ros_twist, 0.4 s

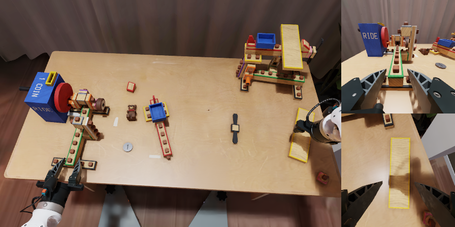R 457 -518 59, 25 -8 -96, -33 -94 -1, 78. L 307 318 41, 96 -1 -26, -1 -100 0, 49. Camera 105 -46 829, 47 3 -88, 7 -100 0

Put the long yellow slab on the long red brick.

right_twist: {linear: {x: 0.000, y: 0.000, z: -0.005}, angular: {x: 0.00, y: 0.00, z: 0.00}}
right_gripper: {position: 0.079}
left_twist: {linear: {x: 0.000, y: 0.000, z: 0.000}, angular: {x: 0.00, y: 0.00, z: 0.00}}
left_gripper: {position: 0.050}
